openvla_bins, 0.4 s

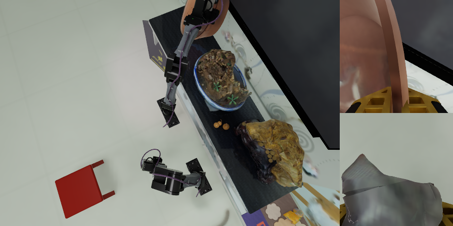R -113 372 1139, -26 16 95, 20 -96 22, 61. L 257 -556 874, 73 -48 49, 68 55 -49, 4. Camera 1055, 0 -22 -98

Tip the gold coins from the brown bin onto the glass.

128 128 128 128 128 128 160 128 128 128 128 128 128 0
